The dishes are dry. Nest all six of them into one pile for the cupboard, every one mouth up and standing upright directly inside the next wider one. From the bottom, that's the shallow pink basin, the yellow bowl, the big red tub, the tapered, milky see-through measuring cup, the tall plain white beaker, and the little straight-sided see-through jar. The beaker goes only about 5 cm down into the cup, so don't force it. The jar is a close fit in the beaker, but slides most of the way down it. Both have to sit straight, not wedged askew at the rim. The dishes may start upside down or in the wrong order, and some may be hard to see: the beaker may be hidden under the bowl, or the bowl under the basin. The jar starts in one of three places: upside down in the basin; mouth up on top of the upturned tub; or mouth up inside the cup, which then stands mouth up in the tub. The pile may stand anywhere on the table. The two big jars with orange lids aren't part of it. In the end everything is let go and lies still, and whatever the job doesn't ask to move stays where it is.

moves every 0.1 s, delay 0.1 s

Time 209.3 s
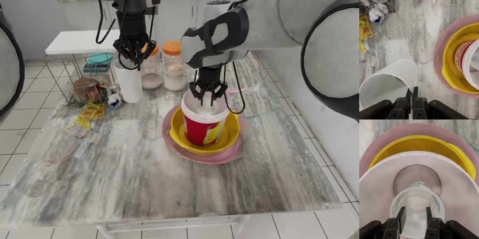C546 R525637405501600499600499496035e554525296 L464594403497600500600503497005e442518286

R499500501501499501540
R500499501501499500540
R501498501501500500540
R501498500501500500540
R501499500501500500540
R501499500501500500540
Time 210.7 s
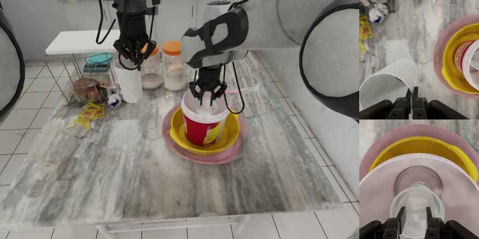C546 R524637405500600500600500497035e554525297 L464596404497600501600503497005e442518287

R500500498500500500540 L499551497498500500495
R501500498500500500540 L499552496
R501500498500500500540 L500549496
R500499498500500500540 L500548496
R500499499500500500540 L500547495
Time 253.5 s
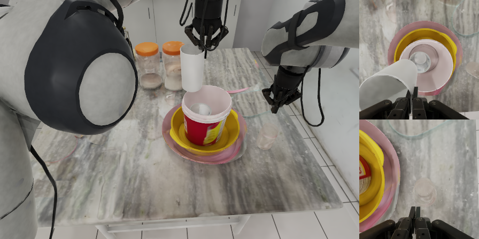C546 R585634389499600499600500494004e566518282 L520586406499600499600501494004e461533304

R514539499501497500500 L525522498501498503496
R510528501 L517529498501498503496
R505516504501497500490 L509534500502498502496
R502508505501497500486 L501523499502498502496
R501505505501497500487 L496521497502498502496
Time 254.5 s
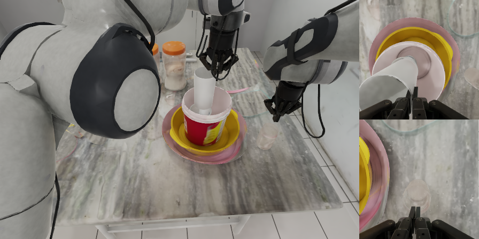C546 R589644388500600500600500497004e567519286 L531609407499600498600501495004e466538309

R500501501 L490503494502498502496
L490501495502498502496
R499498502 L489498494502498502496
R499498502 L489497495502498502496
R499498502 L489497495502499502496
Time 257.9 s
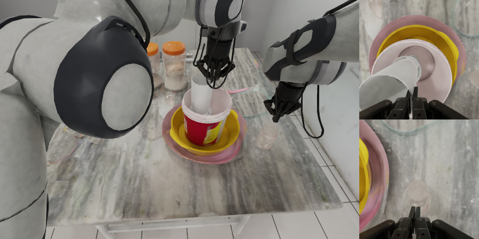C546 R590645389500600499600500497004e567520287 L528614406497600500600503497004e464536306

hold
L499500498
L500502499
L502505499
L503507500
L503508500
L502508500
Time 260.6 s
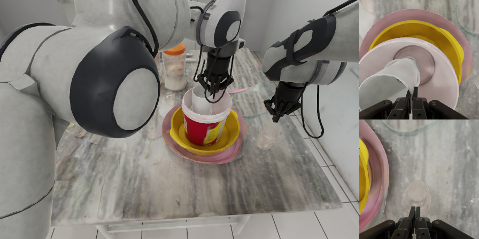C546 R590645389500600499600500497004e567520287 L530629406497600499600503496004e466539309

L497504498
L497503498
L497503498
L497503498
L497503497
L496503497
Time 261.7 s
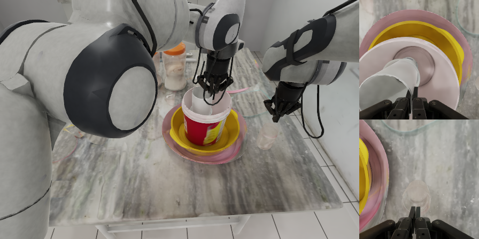C546 R590645389500600499600500497004e567520287 L529629406498600501600502497004e465537308

L498502499
L498502499
R499515500 L498502499
R499530500 L499502498
R499529500 L499502498
R499532501 L499502498
R499532500 L499502498
R499528500 L499502498
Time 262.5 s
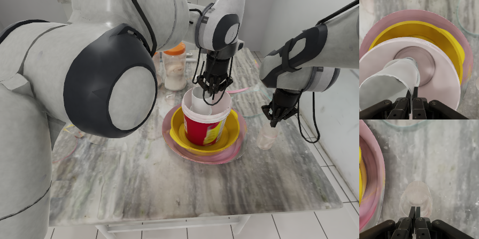C546 R589654389500600498600500497004e568522291 L529629406498600501600502497004e465537308

R498525500 L499502498
R498521499 L499502498
R498517499 L499502498
R498511498 L499501498
R498506498 L499501498
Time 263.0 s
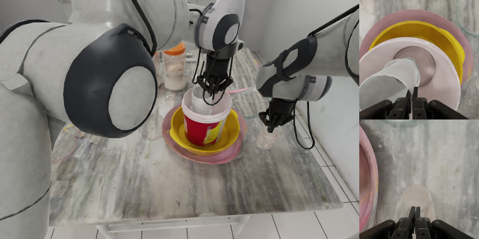C546 R589661389500600497600500497004e569525296 L529629406498600501600502497004e465537308

R498502498503500500540 L499501498499501500522
R498501498503500500540 L499502498499501500522
R498501498503500500540 L499501498499501500522
R498501496502500500540 L501498500500501500510
R498499496501500500540 L504494502
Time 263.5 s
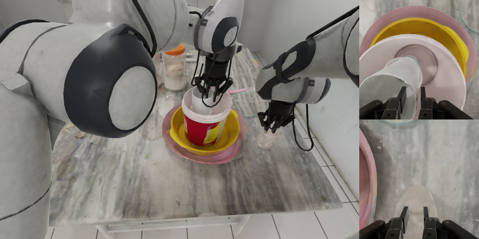C546 R589662390500600499600500496027e569525296 L528631405496600499600504497026e465537308

R498499495500499500540 L505493503
R498499495500499500540 L504493502
R498499496500499500540 L504495502
R499499496499500500540 L504497501
R499499498499500500540 L503499500
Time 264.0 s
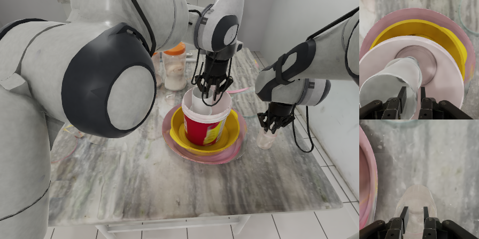C546 R589662389500600500600500496027e569525295 L528629405497600500600503497026e465537308

R500499499500500500540 L502501500
R500474500500500500540 L501479500
R499450501500500500540 L500457500
R495428502500500500540 L487443498
R491413505500500500540 L474437496
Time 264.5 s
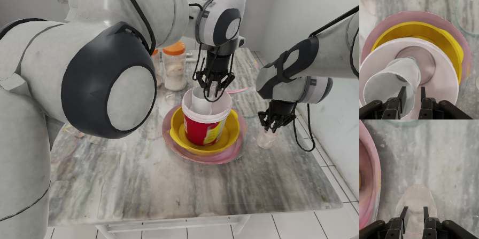C546 R588655388500600499600500497027e568522291 L529621406497600501600503496026e464536306

R488417507500500500540 L462451493
R486429509500501499540 L454467492
R486443510500501499540 L451482490
R491462510499502499540 L461494488497499499500
R489466512499503499540 L462499485497499498500
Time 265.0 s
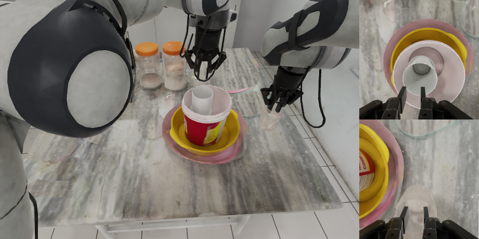C546 R582629388499600501600501500027e564516278 L515605406496600502600504495026e458529301

R487464513499503499540 L462499485497499497500
R484458515499503499540 L458498485498499497500
R486462514500503499540 L464498487499499497500
R484461514500503499540 L463498487499499497540
R481461514500504499540 L462498486499499497540
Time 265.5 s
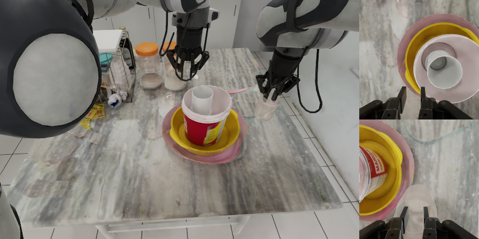C546 R576619390499600500600501500027e563515276 L503604403495600500600505495026e453524296

R477458515499504499540 L459499486499499497540
R481465514499504499540 L466500488500499496540
R478465516500503499540 L464500488500499496535
R476467516500503499540 L463501487500499496522
R472465517499504499540 L459501487499499496510
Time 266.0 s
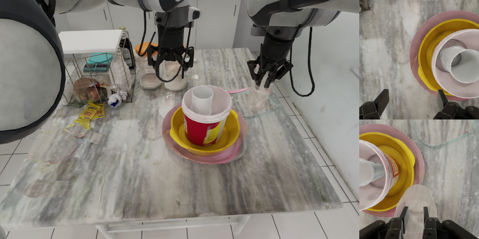C546 R566607392499600500600501500027e561515274 L489603401496600500600504495083e448520290

R477470516499504499540 L467501488500499496500
R475471517500504499540 L465501488500499496500
R473472519500504499540 L464502488500499497500
R468472521499504499540 L460502487500499497500
R474477520499504499540 L468502489500499496500
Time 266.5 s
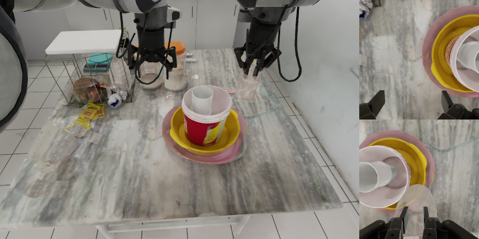C546 R553597394499600501600501500027e559515274 L474602398496600500600504495088e443517284

R472480523499504499540 L466502489500499496500
R470483525499504499540 L465502488500499496500
R466484527499504499540 L461503488500499496500
R472487526499504499540 L469503489501498496500
R470490527499503498540 L467503489501498496500
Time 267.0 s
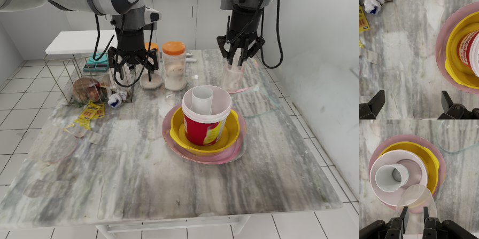C546 R539590397498600501600502500027e557516277 L460602395497600499600503495088e440515279

R469492527498504498540 L466503489501499496500
R464492529498504498540 L462504488501499496500
R472494527499504498540 L469503490501499497500
R475503527499504497540 L481503491501499497500
R481510525499504497540 L494502493501499497500
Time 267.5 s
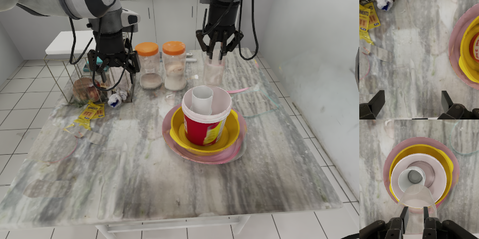C546 R525588400497600500600503500027e555518283 L447603393497600499600503496088e437514276

R484513524499504496540 L501502494501499497500
R491510522500504496540 L502502495501499497500
R498512521501504496540 L503502496501499497500
R504512520501504496540 L503501496501499497500
R508513519502504496540 L502501496
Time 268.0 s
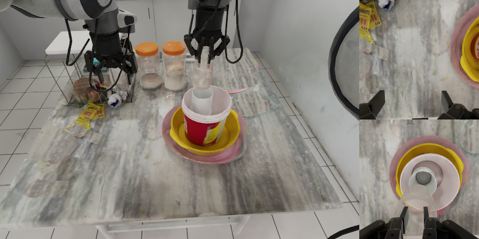C546 R518593402496600498600504500027e553520287 L447603392498600499600502496088e437514275

R508513518502504496540 L500500496
R508512517502503496540 L499500498
R509512515502503495540
R509512514502503495540
R509512514502503495540
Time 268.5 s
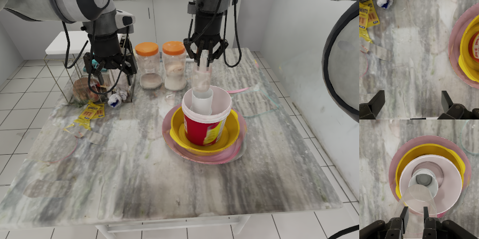C546 R518596403496600498600504500027e553520288 L447603391500600500600500497088e436514273

R508512513502503496540
R508509514502503496540
R508507514502503496540
R508504514502503496540
R508503514502503496540
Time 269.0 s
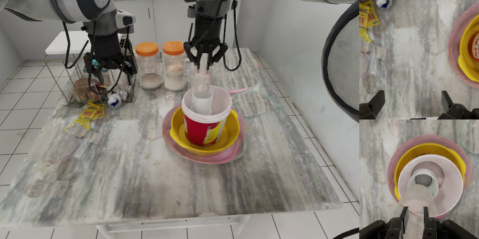C546 R518598403496600498600504500027e553521288 L447603391500600500600500497088e436514273

R508503514502503496540
R508503514502503496540
R507503512502503497540
R504502510501502498540
R502500507500502499540
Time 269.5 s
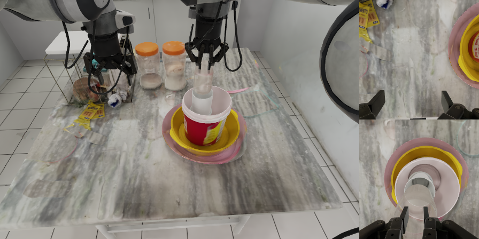C546 R520600405499600500600501498027e553521289 L447603391500600500600500497088e436514273

R501498505500501499540
R500497503500500500540
R500498500500500500540
R500498497499500500540
R500499496499500500540
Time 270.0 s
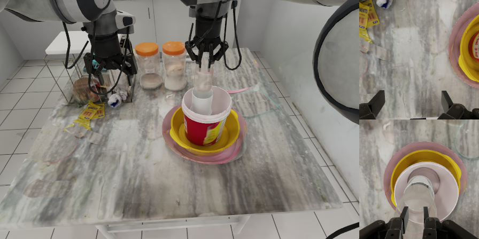C546 R520599407500600501600501497027e553522291 L447604391500600500600500497088e436514273

R500500496499500500540
R500500497499500500540
R500500498500500500540
R500500499500500500540
R500499499500500500540
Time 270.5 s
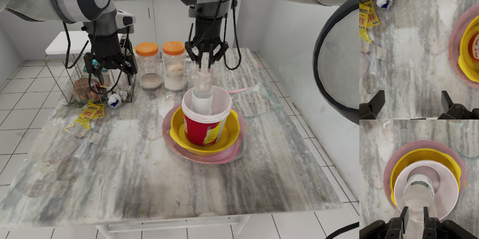C546 R520599406500600500600500497027e553522291 L447603392500600500600500497088e436514273

R500499499500500500540
R501499499500500500540
R501499499500500500540
R501502499500500500540
R501505499500500500540
R501508500500500500540
R501509500500500500540
R501512500500500500540
R500514500500500500540
R500515501501500500540
R500515501501500501540
R500515501501500501540
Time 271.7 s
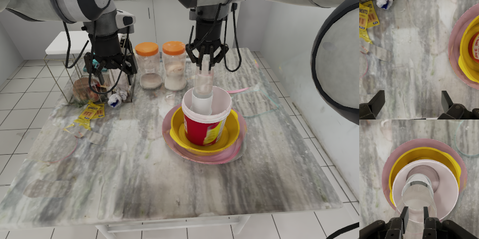C546 R521602406500600499600500496027e553522291 L447603392500600500600500497088e436514274

R500516501501500501540
R499515501502499501540
R499515501502499501540
R499515501502499501540
R499516500501499500540
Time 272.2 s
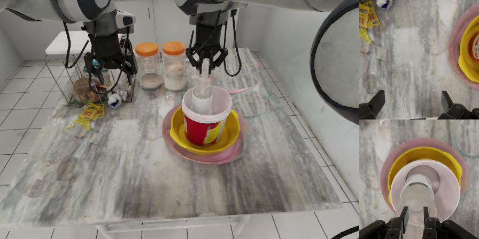C546 R521605406500600499600500496027e553522291 L447603392500600500600500497088e436514274

R499516500501499500540
R499516501501499500540
R500514502502500501540
R500515502502500501540
R500515501502500500540
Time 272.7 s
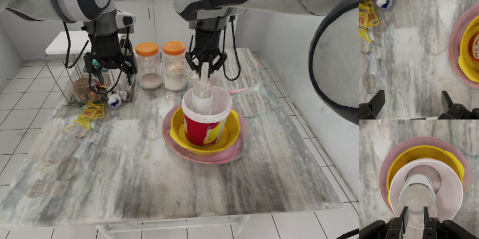C546 R521609406500600499600500496027e553522292 L447603392500600500600500497088e436514274

R500515500501500500540
R500516500501500500540
R500516501502500500540
R500515501502500500540
R500515501502500500540
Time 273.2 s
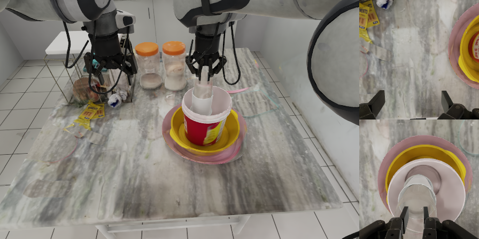C546 R521612406500600499600500496027e553523292 L447603392500600500600500497088e436514274

R500515501501500500540
R500515501501500500540
R501516501501500500540
R501517501502500500540
R501515501502500500540
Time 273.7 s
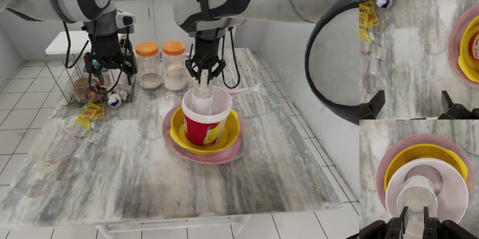C546 R521615406500600498600500496027e553523293 L447603392500600500600500497088e436514274

R500515500502500500540
R500514500502500500540
R500515500502500500540
R501516500501500500540
R501516500501500500540
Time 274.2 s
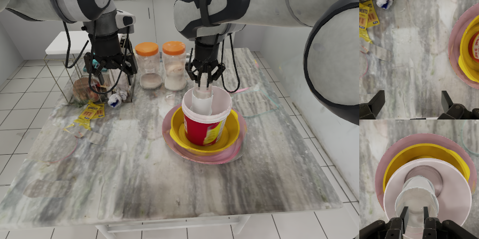C546 R520618406500600499600500496027e553523293 L447603392500600500600500497088e436514274

R501515500501500500540
R500515501502500500540
R500515501502500500540
R500516500502500500540
R501516500501500500540
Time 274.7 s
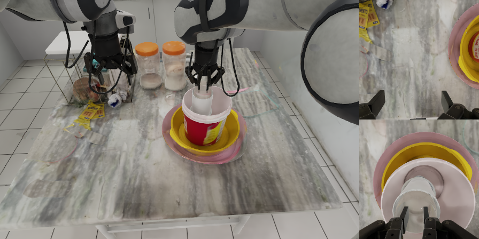C546 R520622406499600499600501496027e553524294 L447603392500600500600500497088e436514274

R501516500501500500540
R501515500501500500540
R501515500502500500540
R501515500502499500540
R501515499502499500540
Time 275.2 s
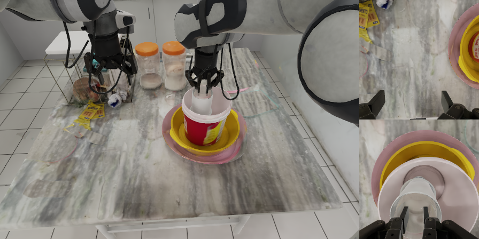C546 R520625406499600498600501496027e553524295 L447603392500600500600500497088e436514274

R501516499502499499540
R501516500501499499540
R501515500501500499540
R501512500501500500540
R501509500502500500540
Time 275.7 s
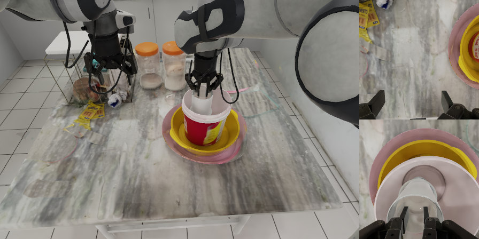C546 R520629406500600498600500497027e552525296 L447603392500600500600500497088e436514274

R501508500502500500496
R501507500
R501507500
R502505500
R502503499
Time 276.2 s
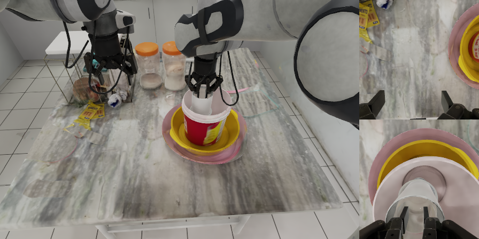C546 R520631406499600499600501497023e552525296 L447603392500600500600500497088e436514274

R502501499
hold
R501498499
R501498499
R501498499
R501498499
R501498499
R501498499
R501498499
R501498499
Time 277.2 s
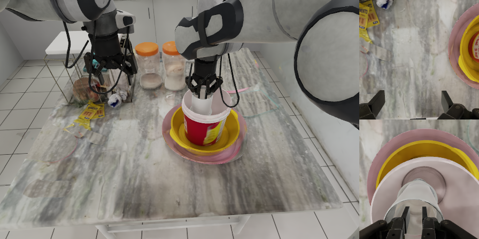C546 R520631406499600500600501497023e552525296 L447603392500600500600500497088e436514274

hold
hold
hold
R500501498
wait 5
R499495499
R499490499
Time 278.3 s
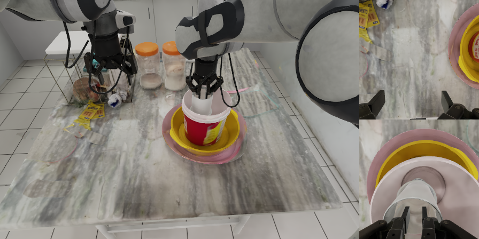C546 R521631406500600500600500497023e552525295 L447603392500600500600500497088e436514274

R499485499
R498482499
R498464499
R498447501
R504435498
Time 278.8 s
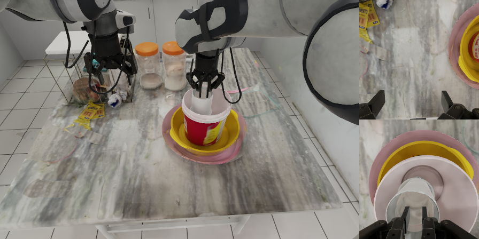C546 R522623405500600500600500497023e553522292 L447603392500600500600500497088e436514274

R509431494
R518445487
R525461481
R528475478499498502500
R531485474499498503540
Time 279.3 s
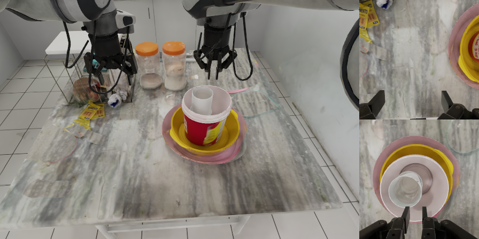C546 R530601400503600501600497495023e555518283 L447603392500600500600500497088e436514274

R531490471499498503540
R529491471499498504540
R518493477499498505540
R513493479499497505539
R509495483499497505527
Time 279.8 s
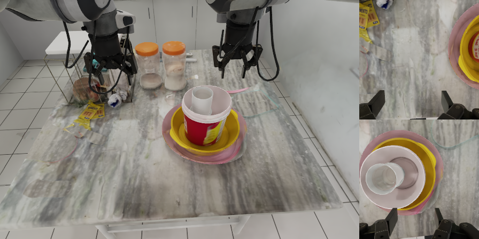C546 R543598392504600501600496494073e557515273 L447603392500600500600500497088e436514274

R507496485499497505515
R506496487499498505500
R504497489500498506500
R502497491500498506500
R501497493500498506500
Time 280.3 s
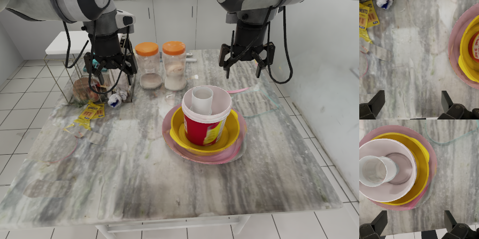C546 R549597388505600500600495495088e558514269 L447603392500600500600500497088e436514273

R500497494500498506500
R500496495500498506500
R499497495500497506500
R497497497500497506500
R494497498500498506500
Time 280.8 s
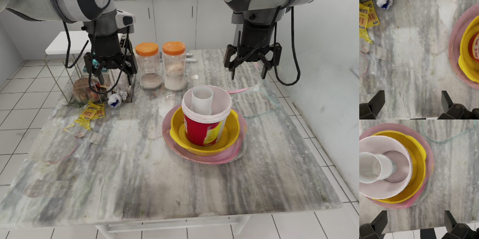C546 R551596386505600500600495495088e558513266 L447603392500600500600500497088e436514273

R493498499500498505500
R492498500500498505500
R492498500500498505500
R492498501500498505500
R494498501500498505500
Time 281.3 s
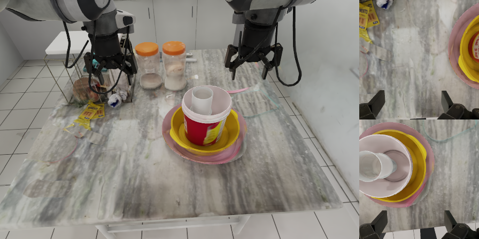C546 R551596385503600500600497495088e558513266 L447603392500600500600500497088e436514273

R497498501500499503500
R498499501
hold
R498499501
hold
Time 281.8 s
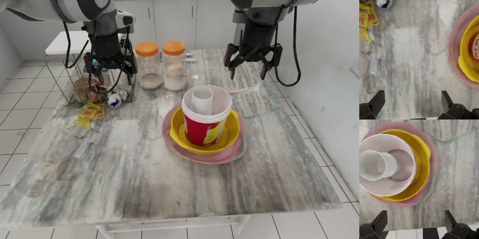C546 R550596385500600500600500497088e558513265 L447603392500600500600500497088e436514273

hold
hold
hold
hold
hold
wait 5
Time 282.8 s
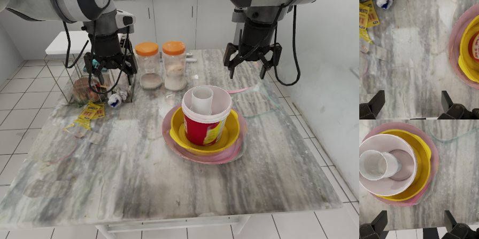C546 R550595385500600500600500497088e558513265 L447603392500600500600500497088e436514273

hold
hold
hold
hold
hold
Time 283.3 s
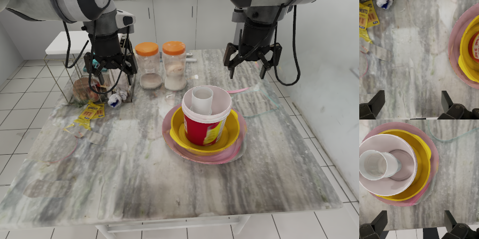C546 R550595385500600500600500497088e558513265 L447603392500600500600500497088e436514273

hold
hold
hold
hold
hold
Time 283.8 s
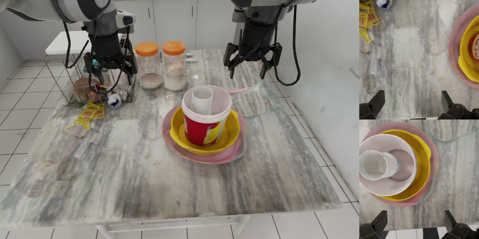C546 R550595385500600500600500497088e558513265 L447603392500600500600500497088e436514273

done
